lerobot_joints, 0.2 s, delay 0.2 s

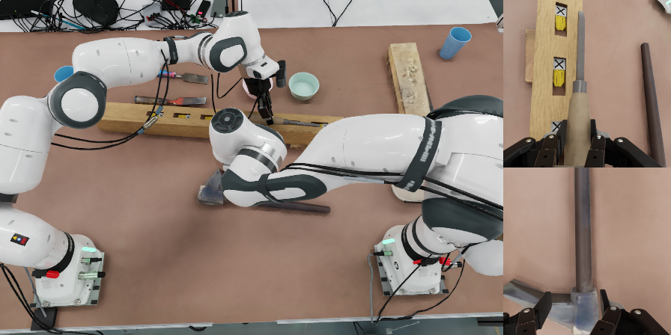R joints 107 19 -37 -122 17 136 157, 189 12 141, -1 0 -100, -99 13 1, 62. L joints -21 64 -49 -63 14 112 40, 424 -111 139, -40 -30 -87, -92 13 38, 32. Camera -200 -24 1073, 43 -2 -90, -3 -100 1
{"right_j1.pos": 107.0, "right_j2.pos": 18.6, "right_j3.pos": -37.5, "right_j4.pos": -121.9, "right_j5.pos": 16.5, "right_j6.pos": 135.8, "right_j7.pos": 157.3, "right_grip.pos": 70, "left_j1.pos": -21.2, "left_j2.pos": 63.9, "left_j3.pos": -48.6, "left_j4.pos": -63.1, "left_j5.pos": 14.0, "left_j6.pos": 111.7, "left_j7.pos": 39.7, "left_grip.pos": 36}

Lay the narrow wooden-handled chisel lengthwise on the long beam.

{"right_j1.pos": 109.3, "right_j2.pos": 19.4, "right_j3.pos": -39.5, "right_j4.pos": -121.7, "right_j5.pos": 17.3, "right_j6.pos": 135.7, "right_j7.pos": 156.9, "right_grip.pos": 70, "left_j1.pos": -24.2, "left_j2.pos": 67.8, "left_j3.pos": -46.8, "left_j4.pos": -55.5, "left_j5.pos": 15.3, "left_j6.pos": 109.6, "left_j7.pos": 40.7, "left_grip.pos": 0}
